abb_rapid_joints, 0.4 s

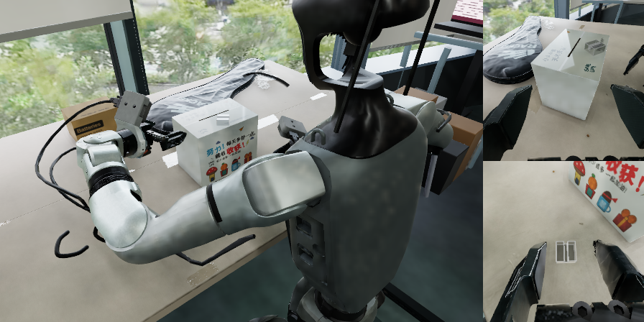R joints -4 -57 12 -43 41 43 18, 222 -83 58, 44 67 -59, 84 -55 0, 49. L joints -48 61 -20 15 -49 19 -62, 348 114 176, 35 -90 -26, -93 -36 1, 81. Camera -209 359 537, 62 -50 -60, -62 -78 0
T_ROB_R: MoveAbsJ [-3.8,-57.0,12.1,-42.6,40.8,42.7,18.4], vmax, fine, tool0;
T_ROB_R: g_MoveTo 48.5;
T_ROB_L: MoveAbsJ [-48.1,61.4,-20.1,15.4,-49.2,19.1,-61.7], vmax, fine, tool0;
T_ROB_L: g_MoveTo 81.2;

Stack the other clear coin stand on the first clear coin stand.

T_ROB_R: MoveAbsJ [-3.0,-57.0,12.6,-42.7,40.2,42.3,18.5], vmax, fine, tool0;
T_ROB_R: g_MoveTo 50.1;
T_ROB_L: g_MoveTo 81.5;
